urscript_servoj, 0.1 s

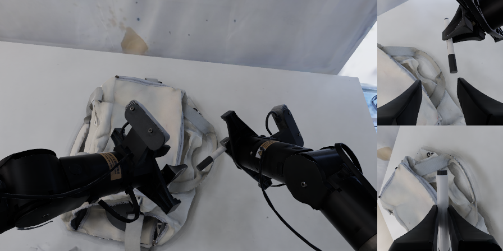R joints 30 83 -58 16 30 62, 326 -82 200, 51 42 -75, -49 -58 -66, 12. L joints -51 72 -57 6 31 -11, 251 25 251, 53 -50 -68, -68 -73 1, 43. Camera 83 -32 640, 53 8 -84, 15 -99 0
servoj([0.5288, 1.4417, -1.0185, 0.2816, 0.5266, 1.0759]) # right
rq_move(224) # right
servoj([-0.8932, 1.2543, -0.9970, 0.1035, 0.5411, -0.1886]) # left
rq_move(143) # left

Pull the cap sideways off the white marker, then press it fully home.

servoj([0.5560, 1.4102, -0.9866, 0.2381, 0.4805, 1.1740]) # right
rq_move(255) # right
servoj([-0.9233, 1.2918, -1.0176, 0.1247, 0.5456, -0.2094]) # left
rq_move(144) # left
